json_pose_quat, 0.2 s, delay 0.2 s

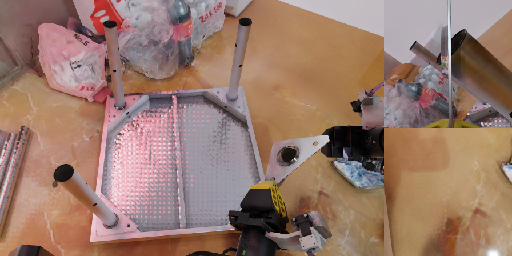R 276 -359 304, 45 0 -89, -1 -100 -1, 94. L 149 -139 380, 94 -34 -1, -23 -63 -74, 2. Camera -17 -5 831, 54 0 -84, 0 -100 0
{"right": {"position": [0.276, -0.359, 0.304], "rotation": [0.004, -0.973, 0.008, -0.232], "gripper": 0.094}, "left": {"position": [0.149, -0.139, 0.380], "rotation": [0.171, -0.589, 0.394, -0.684], "gripper": 0.002}}

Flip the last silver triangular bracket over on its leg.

{"right": {"position": [0.277, -0.359, 0.304]}, "left": {"position": [0.145, -0.150, 0.377], "rotation": [0.254, -0.531, 0.473, -0.656], "gripper": 0.000}}
